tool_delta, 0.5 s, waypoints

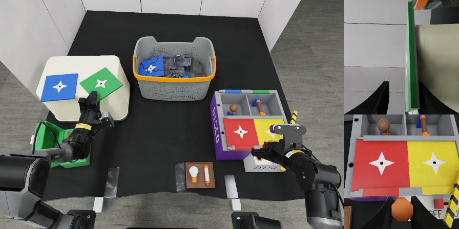R 329 602 236, 4 78 63, 100 -4 -2, 17. L -280 637 442, 8 -2 100, 1 100 2, 28. Camera 857, 2 87 50, 100 -2 0

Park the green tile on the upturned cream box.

R468522538504485502483 L501512470491501500501
